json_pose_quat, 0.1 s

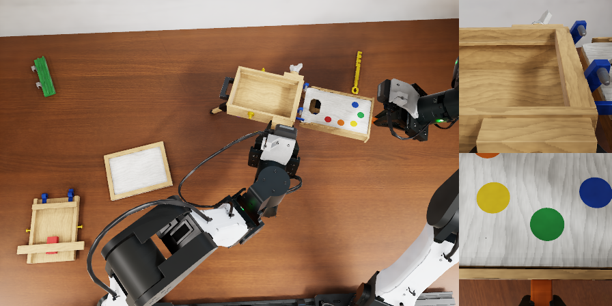R 379 -310 157, 19 59 -78, 96 -29 2, 8. L 372 -95 149, 95 -29 -12, -29 -96 2, 44. Camera 27 32 896, 37 -2 -93, -5 -100 0
{"right": {"position": [0.379, -0.310, 0.157], "rotation": [0.191, -0.755, -0.566, -0.271], "gripper": 0.008}, "left": {"position": [0.372, -0.095, 0.149], "rotation": [0.105, 0.741, -0.103, 0.655], "gripper": 0.044}}

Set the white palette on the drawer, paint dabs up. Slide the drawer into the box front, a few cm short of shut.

{"right": {"position": [0.379, -0.305, 0.154], "rotation": [0.195, -0.755, -0.565, -0.268], "gripper": 0.000}, "left": {"rotation": [0.104, 0.741, -0.103, 0.655], "gripper": 0.000}}
